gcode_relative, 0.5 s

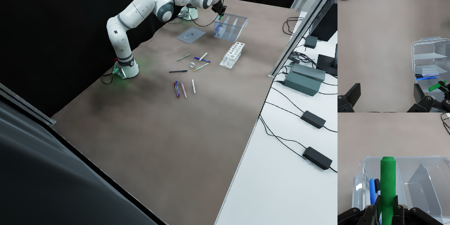R 398 319 198, 25 56 -79, 97 -13 21, 22. L 550 524 478, -1 7 -100, -7 -99 -7, 88. Camera 854 -1146 862, -34 44 -83, 83 55 -6

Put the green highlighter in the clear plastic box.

T1 G91 G1 X-0.5 Y-0.7 Z-0.1 A-0.4 B-0.1 C0.2 S42.2
